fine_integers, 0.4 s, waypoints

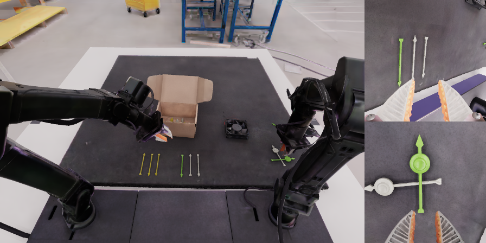R 215 -367 65, -4 -3 -100, -99 -11 4, 20. L 219 52 136, 15 -65 -74, 5 -75 66, 21. Camera -220 2 629, 72 0 -69, 0 -100 0
21504,-36736,6497,23102,-20636,-158,1951,21876,5177,13584,24123,1290,1661,2112

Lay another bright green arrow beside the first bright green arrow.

21866,-37564,6705,23295,-20976,-132,1974,21189,3791,15400,23126,695,1782,2209
